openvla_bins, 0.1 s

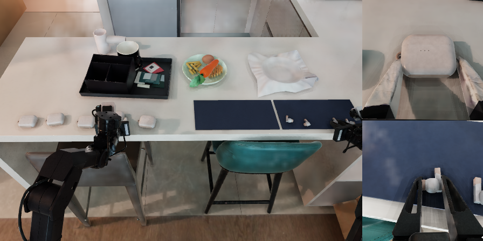R 570 8 938, -19 -45 87, 98 -16 13, 23. L -241 -1 939, -8 -44 89, 100 -7 6, 60. Camera 749, 1 -62 -79

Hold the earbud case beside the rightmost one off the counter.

129 128 126 128 127 128 0 128 126 126 129 129 128 49
